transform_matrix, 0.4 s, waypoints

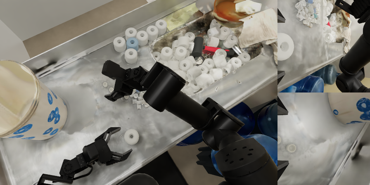R 459 -109 182, 47 54 -70, 76 -65 0, 80. L 241 -60 187, -3 -94 -34, -100 3 0, 82. Camera 170 -73 880, 28 -17 -94, -52 -85 0
right matrix: 0.459 0.756 0.466 0.459 0.533 -0.654 0.537 -0.109 0.711 0.002 -0.703 0.182; gripper: 0.080
left matrix: -0.007 -1.000 -0.026 0.241 -0.340 0.026 -0.940 -0.060 0.940 0.002 -0.340 0.187; gripper: 0.082

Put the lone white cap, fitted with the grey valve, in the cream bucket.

right matrix: 0.466 0.753 0.464 0.462 0.532 -0.658 0.533 -0.112 0.707 -0.002 -0.707 0.162; gripper: 0.040
left matrix: -0.005 -1.000 -0.018 0.241 -0.340 0.018 -0.940 -0.075 0.940 0.001 -0.340 0.164; gripper: 0.078
